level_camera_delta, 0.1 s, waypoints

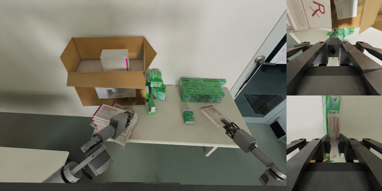R 547 809 474, -24 32 92, 8 95 -31, 15. L -66 659 432, 32 61 73, 24 -79 56, 0. Base. Camera 932, 0 75 67, 100 0 0

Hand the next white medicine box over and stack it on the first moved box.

R518531500500500500485 L483506489496491503500
